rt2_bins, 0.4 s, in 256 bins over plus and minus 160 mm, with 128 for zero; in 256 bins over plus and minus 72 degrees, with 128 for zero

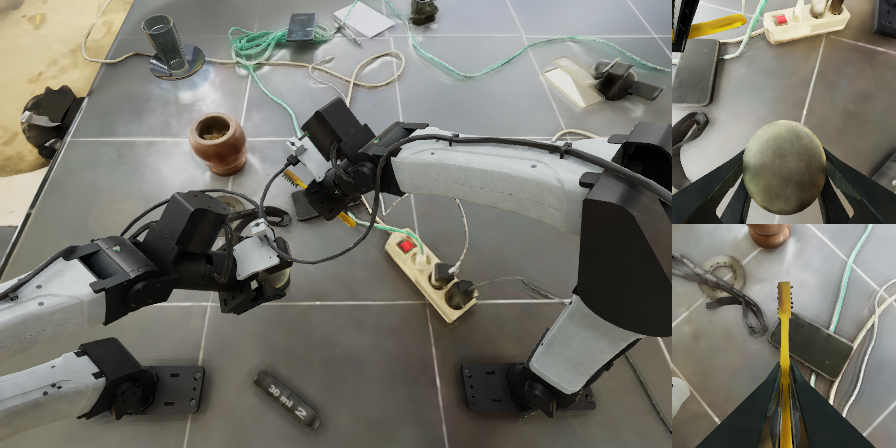R 315 23 96, 33 38 -86, 75 -66 0, 10. L 163 99 79, 17 -62 -77, -95 -30 3, 56. Camera -29 -1 619, 48 -1 -88, -1 -100 1

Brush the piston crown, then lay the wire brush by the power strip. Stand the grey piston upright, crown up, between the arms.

0 66 87 154 129 129 190 255 131 132 129 127 128 127 217
